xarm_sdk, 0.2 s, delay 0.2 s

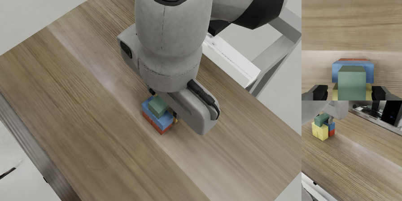R 294 162 79, 0 1 -100, 0 -100 -1, 55. Camera 470 323 558, -29 -34 -90, -75 66 -1
arm.set_servo_cartesian([293.8, 161.7, 79.3, -179.3, 0.0, -0.2])
arm.set_gripper_position(600)

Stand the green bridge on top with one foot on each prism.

arm.set_servo_cartesian([289.4, 156.1, 145.1, -179.8, 0.1, 0.0])
arm.set_gripper_position(614)
